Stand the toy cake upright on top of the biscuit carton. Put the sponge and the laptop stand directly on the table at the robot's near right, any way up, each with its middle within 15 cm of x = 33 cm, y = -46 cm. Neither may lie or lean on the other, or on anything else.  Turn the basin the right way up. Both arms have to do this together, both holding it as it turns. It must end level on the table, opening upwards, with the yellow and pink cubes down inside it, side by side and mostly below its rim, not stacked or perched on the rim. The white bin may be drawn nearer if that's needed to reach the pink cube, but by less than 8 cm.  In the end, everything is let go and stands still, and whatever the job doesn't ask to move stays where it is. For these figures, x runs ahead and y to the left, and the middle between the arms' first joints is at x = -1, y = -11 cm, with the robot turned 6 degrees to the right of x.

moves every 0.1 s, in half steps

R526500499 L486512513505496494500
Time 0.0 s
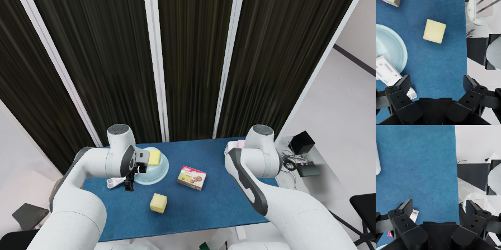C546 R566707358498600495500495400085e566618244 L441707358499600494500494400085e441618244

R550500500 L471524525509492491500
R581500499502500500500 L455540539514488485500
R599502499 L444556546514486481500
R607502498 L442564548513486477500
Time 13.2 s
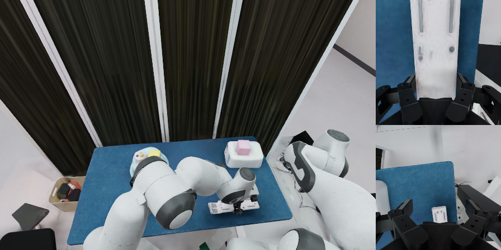C546 R630708357499600500499500400085e571613258 L566766353500600498512498401061e483631313

L502518514
L504518515
L502512516
L502508516
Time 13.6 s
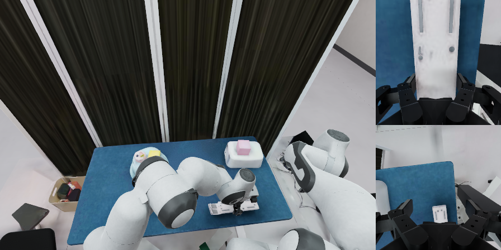C546 R630708357499600500499500400085e571613258 L566769352500600498512498401061e484632314

L502502516
L502500518
L500500516
L500500516
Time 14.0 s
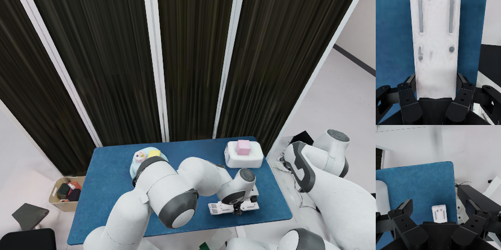C546 R630708357499600500499500400085e571613258 L566769353500600499512499401061e485632314

L500500514
L501500508
L502500504
hold
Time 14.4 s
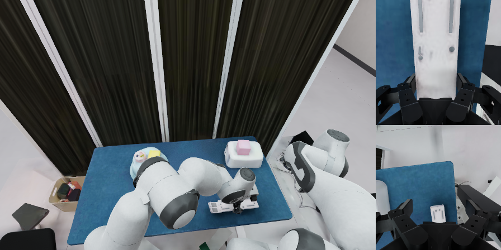C546 R630708357499600500499500400085e571613258 L566769355500600500513500401061e485633313

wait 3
L498512500
L498524500
L498534500
L498538500
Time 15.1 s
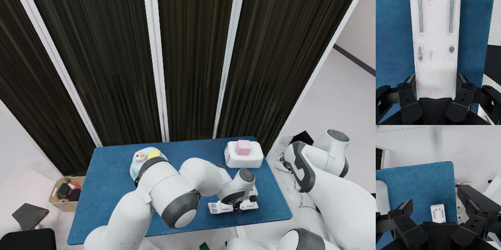C546 R630708357499600500499500400085e571613258 L566772355500600499512499401061e486634314

L500536500
L502532500
L504520500
L504510500
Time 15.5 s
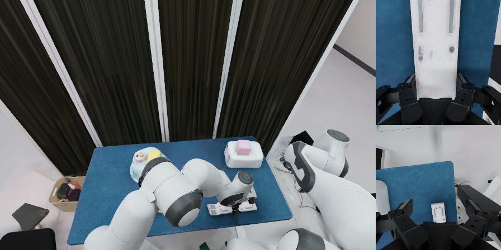C546 R630708357499600500499500400085e571613258 L566776354500600499512499401061e488636316

hold
hold
hold
hold
L500500500500500500524
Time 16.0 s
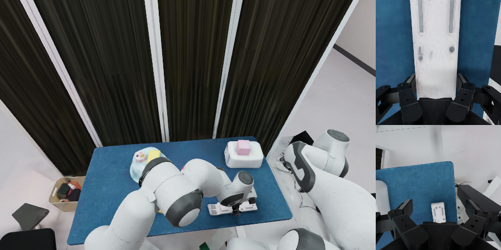C546 R630708357499600500499500400085e571613258 L566776355500600499512499401061e488637316

L500500500500500500524
L500500500500500500524
L498500500500500500517
L498502500500500500508
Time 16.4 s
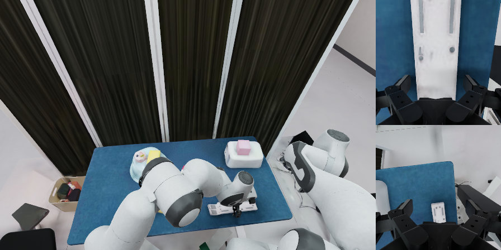C546 R630708357499600500499500400085e571613258 L566776355500600500512500401085e488636316

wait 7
L498478500
L498458500
L487438505
L473422509
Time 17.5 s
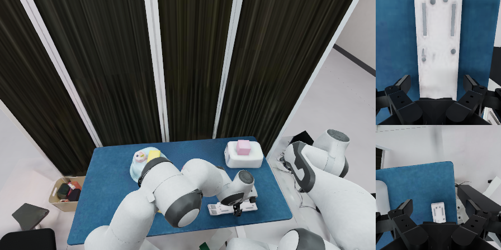C546 R630708357499600500499500400085e571613258 L567775355501600500512500401085e488636315

L448414514
L428414516
L412416514496502504500
L406420509494504503500
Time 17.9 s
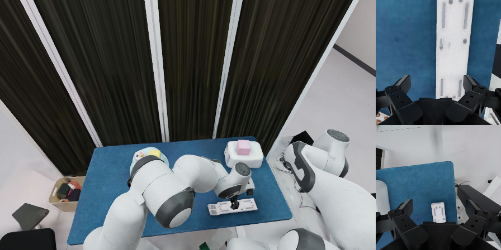C546 R630708357499600500499500400085e571613258 L562765361501600503514503401085e482630313

L405426507494504503500
L403432505494504503500
L403438507492504503500
L401444507492504503500
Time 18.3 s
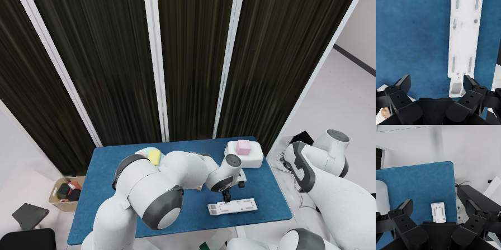C546 R630708357499600500499500400085e571613258 L550755368501600503514503401085e473624310

L398450508492504503500
L398454510494506503500
L398458510494506501500
L398462512494504501500
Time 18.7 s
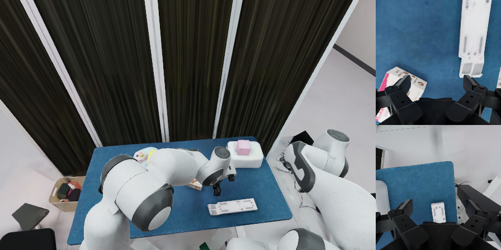C546 R630708357499600500499500400085e571613258 L537750373500600503514503401085e467620307

L396466512494504501500
L396468512494504501500
L398470512494504501500
L400470511494504501500
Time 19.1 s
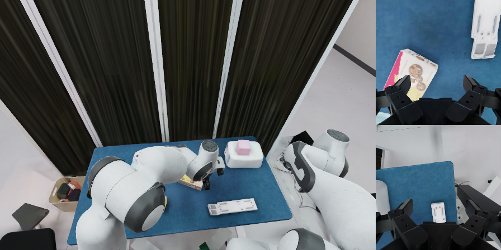C546 R630708357499600500499500400085e571613258 L526748379500600503514503401085e462618305

L402472511492506501500
L402472511492506501500
L404472511492506499500
L404472511494504499500
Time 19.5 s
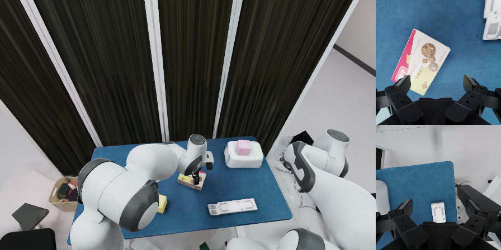C546 R630708357499600500499500400085e571613258 L511745386499600503514503401085e457616304

L404472509494504499500
L406474509492504499500
L408474510492504499500
L410474510492504497500
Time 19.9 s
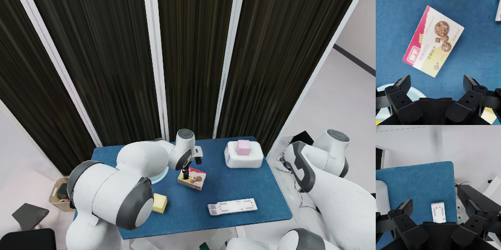C546 R630708357499600500499500400085e571613258 L497743392499600503514503401085e454615303

L410474510492506497500
L412474510492506497500
L412474510492506497500
L416474513492504497500
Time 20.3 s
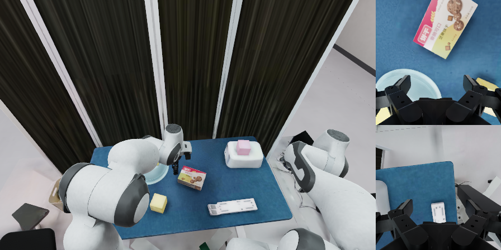C546 R630708357499600500499500400085e571613258 L484741398499600503514503401085e450615303

L418474515492504497500
L420472517492504497500
L421472519492506497500
L421472521494506497500
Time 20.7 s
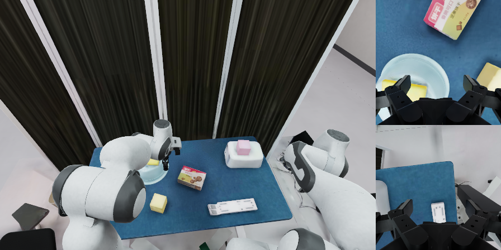C546 R630708357499600500499500400085e571613258 L470738403498600503514503401085e448614303

L423472523494506495500
L423474523493504495500
L423476523493504495500
L425478526493506495500
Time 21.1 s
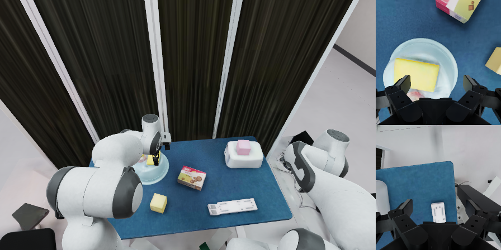C546 R630708357499600500499500400085e571613258 L457735408498600503514504401085e445614304

L426482530493506495500
L426484532491506495500
L428486532491504495500
L430488532491504495500
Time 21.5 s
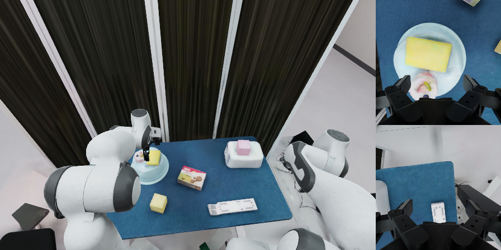C546 R630708357499600500499500400085e571613258 L444732414497600503514503401085e444615306

L453492523493506495500
L461498520493506493500
L470504517493506493500
L470504515493506493500
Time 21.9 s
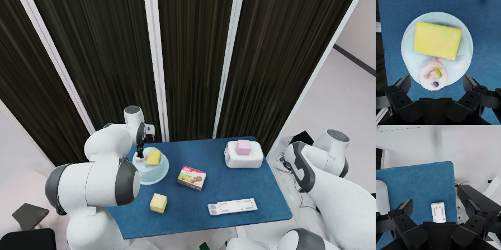C546 R630708357499600500499500400085e571613258 L437732418497600503514504401085e443616309

L473504511493506493500
L481510506493504493500
L490514501493504493500
L498516500493504493500
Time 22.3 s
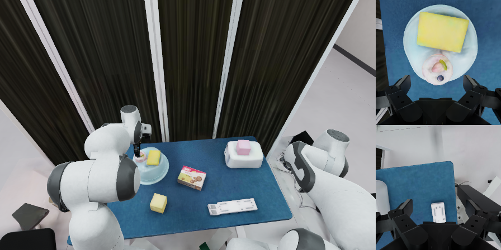C546 R630708357499600500499500400085e571613258 L432733420497600502514503401085e442618312

L500518500493506493500
L500516500495506493500
L500516502495506493500
L500514500497504494500
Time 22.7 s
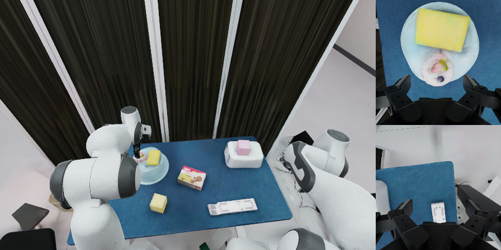C546 R630708357499600500499500400085e571613258 L431736420497600501514501401085e442619314

L502508500497504494500
L504504500497504494500
L504500502499504494500
L506498503499504494500
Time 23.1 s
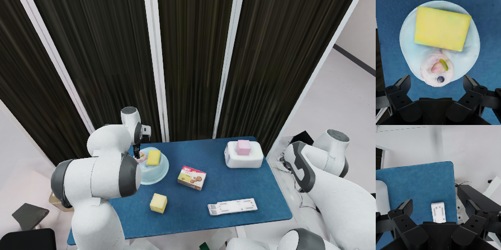C546 R630708357499600500499500400085e571613258 L431737420497600500514501401085e442619315

L506498501499504494500
L504500500499504494500
L504500498499504494500
hold
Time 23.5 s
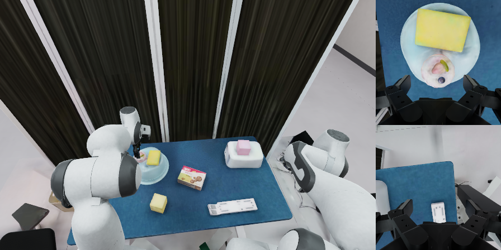C546 R630708357499600500499500400085e571613258 L431737420499600501513501401085e442619315

hold
hold
L504498498
L504498498
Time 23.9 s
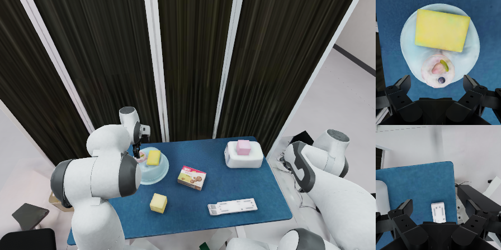C546 R630708357499600500499500400085e571613258 L431737420500600501512501401085e442619315

L502500498
hold
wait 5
L500510500
L500520502
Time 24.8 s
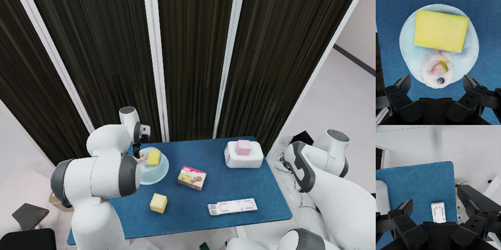C546 R630708357499600500499500400085e571613258 L431737420500600500512500401085e442619315

L500530502
L500538504
L497540506
L497540508
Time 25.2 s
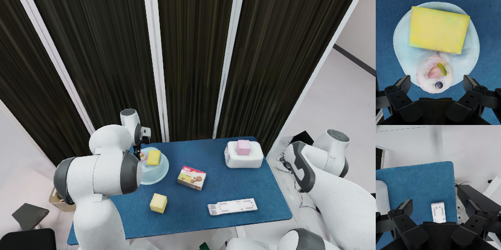C546 R630708357499600500499500400085e571613258 L432742419500600497512497401085e442620318

L497540508
L499538508
L499536506
L500534504
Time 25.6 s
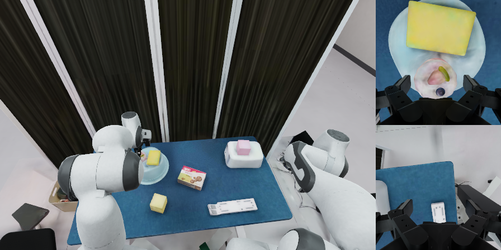C546 R630708357499600500499500400085e571613258 L432747420500600497512497401085e442622321

L498524504
L498514502
L498506502506500501500
L500502502506500501500
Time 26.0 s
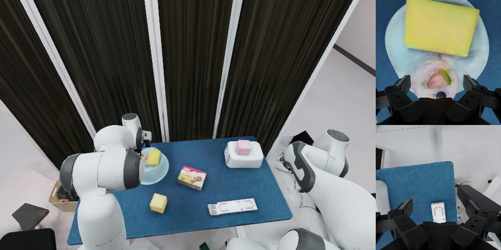C546 R630708357499600500499500400085e571613258 L432749420500600497512497401085e442623322

L500502502506500501500
L500502502506500501500
L500502500506500501460
L500502496504500500460
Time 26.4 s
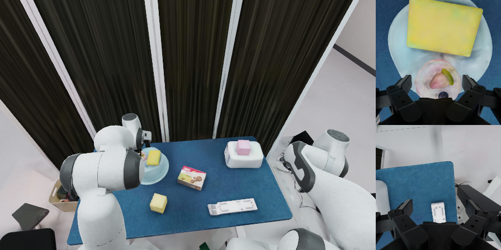C546 R630708357499600500499500400085e571613258 L431750421500600499512499401077e442623322

L500500496502500500460
L500498496500502500460
L500496496500502500460
L500496496500500500460
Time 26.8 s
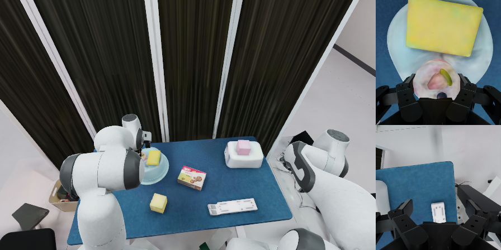C546 R630708357499600500499500400085e571613258 L431750420500600500512500401064e442623322

L500496496500500500460
L500496496
L500496498
hold
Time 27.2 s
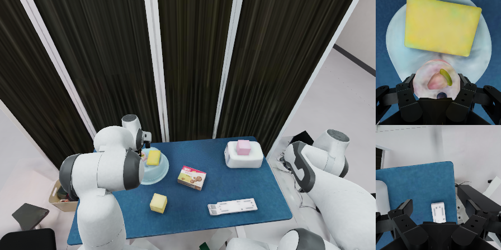C546 R630708357499600500499500400085e571613258 L431750420500600500512500401064e442623322

hold
L500474500
L502452500
L517434494498496500490
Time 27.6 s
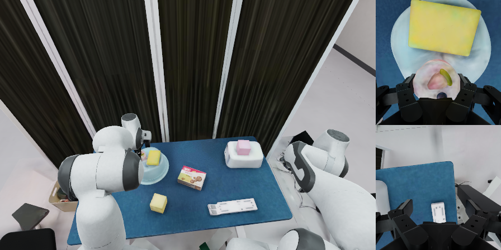C546 R630708357499600500499500400085e571613258 L432747421500600501512501401064e442622320

L532424486498492500490
L555442478496486502490
L574464470496480502490
L585490463494476503490
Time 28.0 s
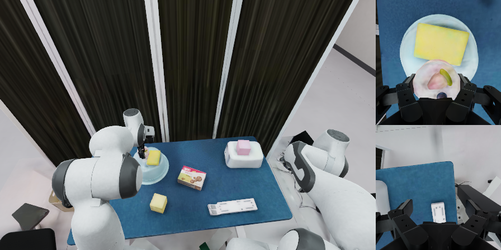C546 R630708357499600500499500400085e571613258 L440738419502600503517502402064e443619314

L587504462494476503490
L583510463493474505490
L580508467495474506490
L578506471497472506490
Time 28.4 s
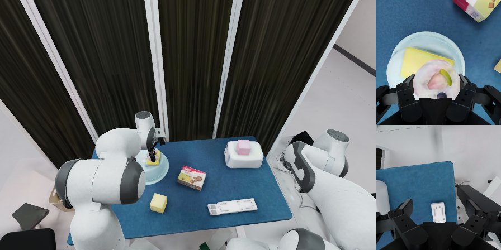C546 R630708357499600500499500400085e571613258 L454740414502600500528500404064e446618312

L578506473497472506490
L578504473500474504490
L577506475500474504490
L577506477502474504490
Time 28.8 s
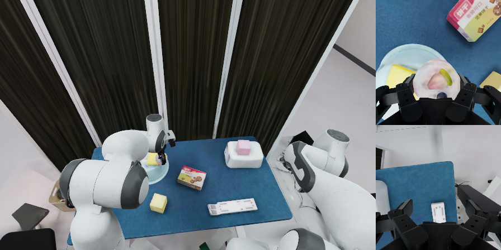C546 R630708357499600500499500400085e571613258 L466740410502600499537498407064e448617310

L579506477501472506490
L579506479501472506490
L581506479502472504490
L581506479502474504490
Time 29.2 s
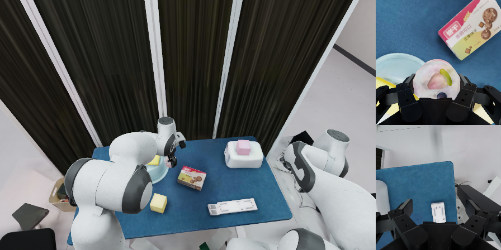C546 R630708357499600500499500400085e571613258 L481741406502600499549498413064e451617309

L579508481502474504490
L581510481502474504490
L580510483502472504490
L580514483501472506490
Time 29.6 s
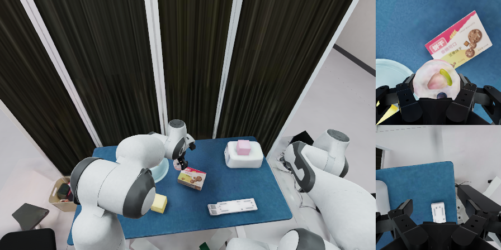C546 R630708357499600500499500400085e571613258 L492741402502600499558498418064e454617308

L582516485501472506490
L582526489501474506490
L581532493502476504490
L558530505502480504490
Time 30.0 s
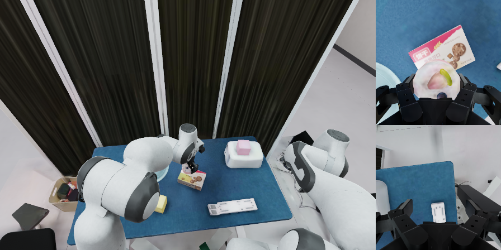C546 R630708357499600500499500400085e571613258 L506743396502600499567498426064e457618308

L545540511502484504490
L536544516502486504490
L532548518502486504490
L530544518501488506490
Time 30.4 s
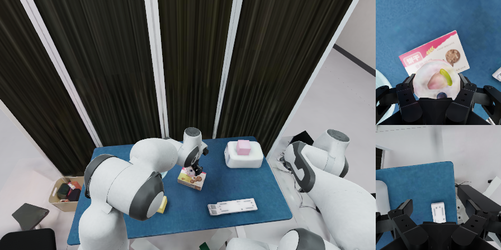C546 R630708357499600500499500400085e571613258 L510747395502600499571498430064e460619310

L524540519501492506490
L520536520502494504490
L514534522502494504490
L512532521502494504490
